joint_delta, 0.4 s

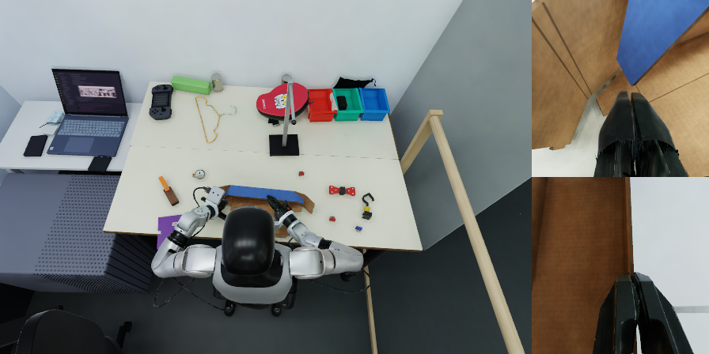R joints -15 -54 64 -25 -44 22 -19, 276 -41 102, 77 64 -4, 6 -1 100, 3. L joints -4 48 -14 -29 -51 53 1, 284 129 37, 64 -40 -65, -49 -87 5, 0. Camera -186 -34 1072, 49 1 -87, 3 -100 1

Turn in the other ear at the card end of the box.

R520491506471483518510497 L620553536535580326388500
